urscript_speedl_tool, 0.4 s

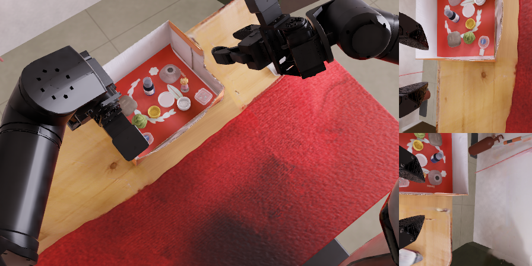R 58 766 538, -47 69 55, 76 0 65, 55. L -220 769 370, -23 94 26, -76 0 -65, 54. Camera 970, 0 92 39, 100 0 0

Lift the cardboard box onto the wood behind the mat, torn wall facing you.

speedl(in_tool([0.005, 0.000, -0.002, 0.00, 0.01, 0.00]), a=5) # right
rq_move(103) # right
speedl(in_tool([-0.001, 0.001, -0.002, 0.00, 0.00, 0.00]), a=5) # left
rq_move(104) # left
